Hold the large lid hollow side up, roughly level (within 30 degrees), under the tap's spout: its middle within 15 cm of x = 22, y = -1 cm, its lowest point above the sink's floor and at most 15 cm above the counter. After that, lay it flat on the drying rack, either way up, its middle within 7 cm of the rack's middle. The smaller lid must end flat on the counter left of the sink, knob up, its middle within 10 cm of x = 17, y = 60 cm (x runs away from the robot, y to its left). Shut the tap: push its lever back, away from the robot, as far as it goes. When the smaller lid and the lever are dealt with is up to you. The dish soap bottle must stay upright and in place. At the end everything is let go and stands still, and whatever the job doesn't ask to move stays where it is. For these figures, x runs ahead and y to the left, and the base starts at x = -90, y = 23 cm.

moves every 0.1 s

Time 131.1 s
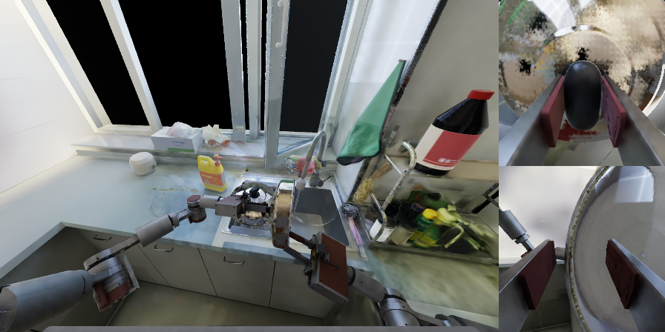C536 R525615315413468536538501592042e667633258 L513618349596487475472447420026e385630307 E500536

R510500498499502498500 L487498504502500505490
R510501497498502497500e506486486 L487499505502500505490
R510499497499502498500 L487497505501500506490
R508499498499502498500 L489497504501500505490
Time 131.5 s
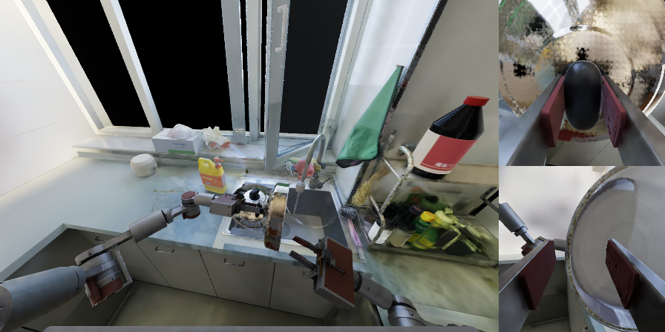C535 R527619314413471540542501591042e667631250 L504621351596497473476447419026e377625309 E500536

R506501499 L489498504502500504490
R506499499499502499500e502496488 L488497504501500505490e492491502
R507500499500502498500 L488498504501500505490e493489501
R507501498499502498500 L487498504502500505490
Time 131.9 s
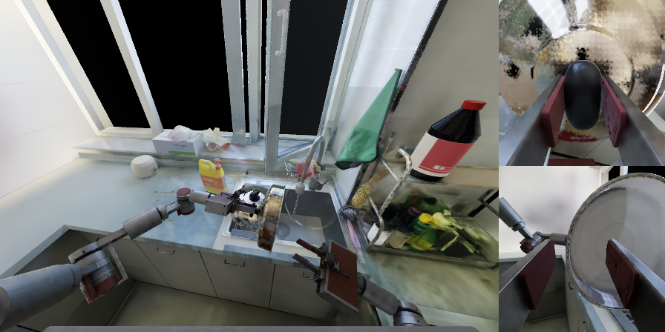C536 R531623312414474544545501589042e670631244 L501625352596504473479447418026e374624310 E500536

R508499499499502498500 L486497505502501505490
R507501498 L487498505502500505490
R506499498499501499500 L490497504501500505490
R504500498e501496491 L489498504501500505490
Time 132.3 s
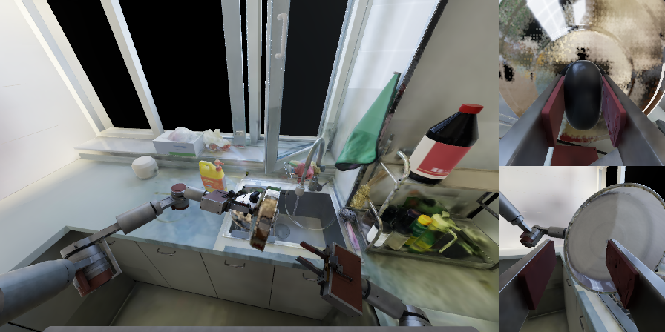C536 R536621309414476545546501589042e673626239 L497622351595512473483447417026e371615309 E500536

R503499499500501499500 L487497504502500505490e492492502
R502500500 L487498505502500505490e493492502
R502500500 L487499505502500505490
R503500499499501499500 L487498504502500505490
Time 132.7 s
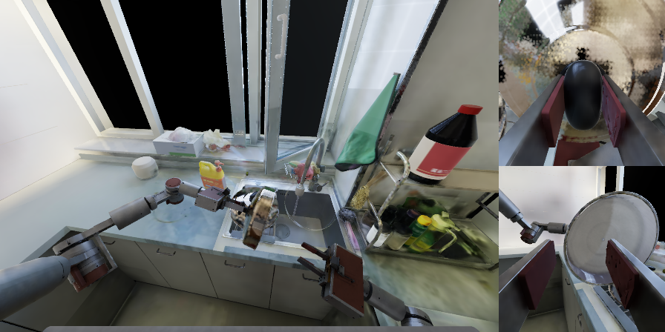C536 R537622309414477546547501588042e673625237 L491622353594520473487449415026e368611310 E500536

R503500499 L487498505501500505490
R502498500e500498495 L489497504501500505490
Re500502497 L489498504502500505490
L487497505502501505490e495493503
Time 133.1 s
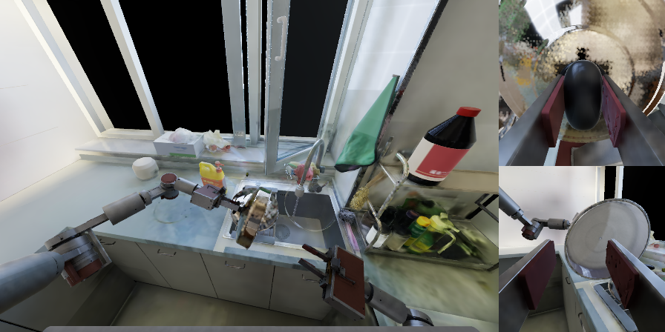C534 R534624314415478547548501587042e670626240 L485624360592527473489449415026e362608319 E500536

L487498505501501505490e496494502
L487498504502500505490
L487497504502500505490
L487498505501500505490
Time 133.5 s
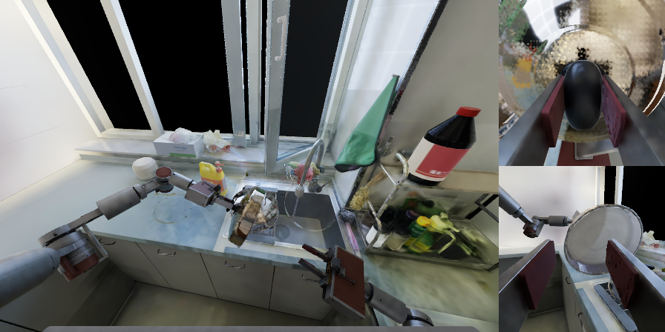C534 R534624314415478547548501587042e670626240 L478623362590535473493451413026e359604320 E500536

L489498505501500505490
L489498504502500505490
L487498504502500505490e496494502
L487498505502500505490e497494502
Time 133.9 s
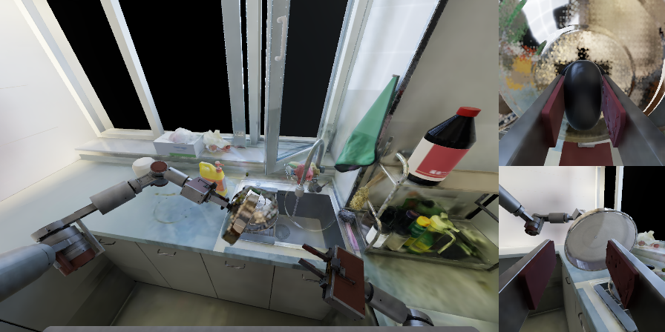C534 R534624314415478547548501587042e670626240 L473623365587542474497452412026e357600321 E500536

L488498505502500505490
L487497505501500505490
L486498505501500505490
L489498504502500505490
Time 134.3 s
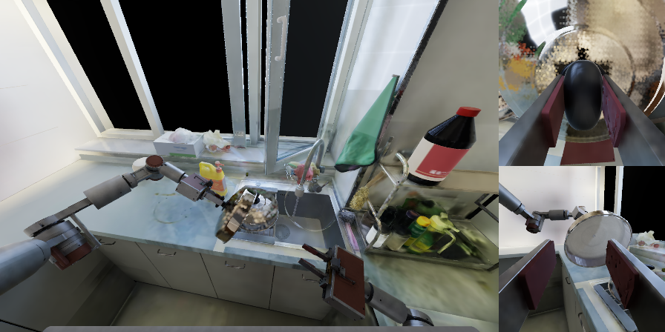C534 R534624314415478547548501587042e670626240 L467622366583549474500454411026e355595322 E500536

L489498504502500505490
L488499505501500505490e499494503
L487499506501500506490e500495503
L487499505502501506490
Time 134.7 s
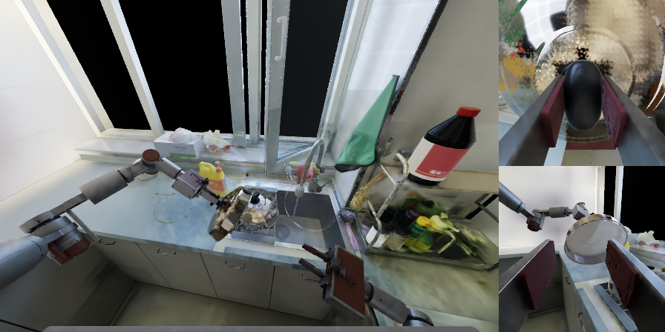C534 R534624314415478547548501587042e670626240 L462622368579557475503457410026e354592323 E500536

L487499505502501505490
L487499506502500505490
L491499504501500504490
L491500504501500504490
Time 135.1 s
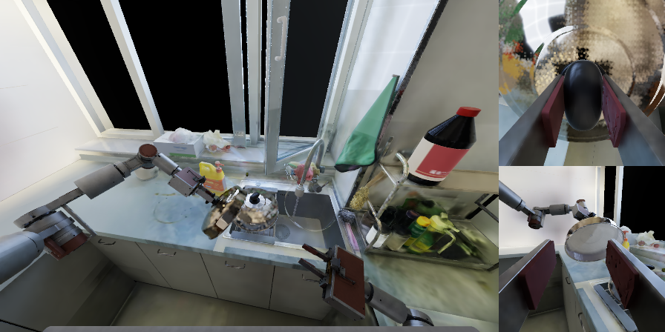C534 R534624314415478547548501587042e670626240 L457621370574563476505459409026e353588324 E500536

L489503506502500506490e502498502
L488503507502500506490e504499503
L489503507502500506490
L488503507502500506490
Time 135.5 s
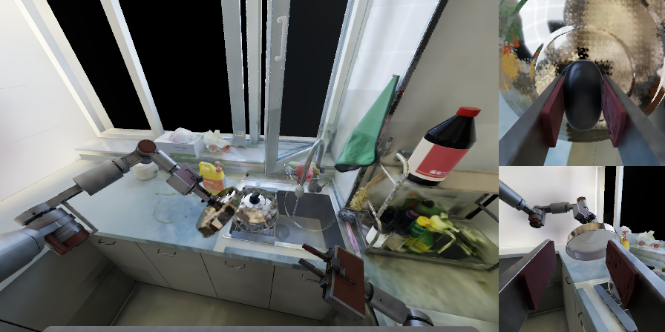C534 R534624314415478547548501587042e670626240 L452623373568570478509463408026e354586325 E500536

L489503506502500505490
L490504507501500506490
L490505507501500506490e506499504
L490506507502500506490e506503503
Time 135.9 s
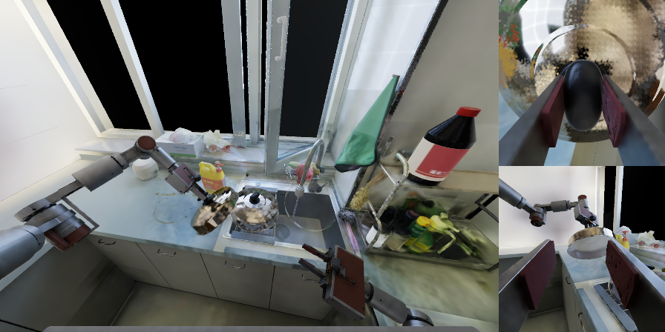C534 R534624314415478547548501587042e670626240 L447625377562576481513466407026e355583326 E500536

L490507508502500506490
L490506508502500506490
L490506507502500506490
L491506507502501505490
